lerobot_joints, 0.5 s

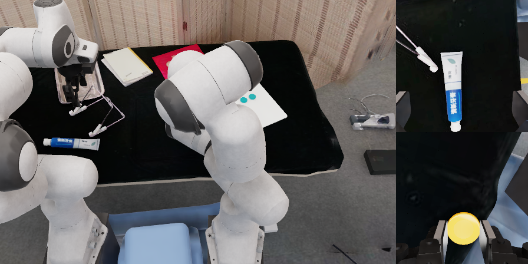R joints -51 -12 84 -175 67 163 -15, 236 -184 31, -5 6 -100, -89 -45 2, 27. L joints -1 -41 0 -155 0 113 45, 325 245 301, -2 -1 -100, -100 2 2, 85. Camera -498 -147 1190, 61 2 -79, 3 -100 0
{"right_j1.pos": -51.0, "right_j2.pos": -11.8, "right_j3.pos": 84.4, "right_j4.pos": -174.8, "right_j5.pos": 67.3, "right_j6.pos": 162.7, "right_j7.pos": -15.1, "right_grip.pos": 32, "left_j1.pos": -0.8, "left_j2.pos": -40.7, "left_j3.pos": -0.2, "left_j4.pos": -154.6, "left_j5.pos": -0.4, "left_j6.pos": 112.9, "left_j7.pos": 45.4, "left_grip.pos": 100}

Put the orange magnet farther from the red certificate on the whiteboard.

{"right_j1.pos": -60.2, "right_j2.pos": -20.6, "right_j3.pos": 77.0, "right_j4.pos": -167.0, "right_j5.pos": 50.4, "right_j6.pos": 153.5, "right_j7.pos": -14.9, "right_grip.pos": 0, "left_j1.pos": -0.8, "left_j2.pos": -40.7, "left_j3.pos": -0.2, "left_j4.pos": -154.6, "left_j5.pos": -0.4, "left_j6.pos": 112.9, "left_j7.pos": 45.4, "left_grip.pos": 100}
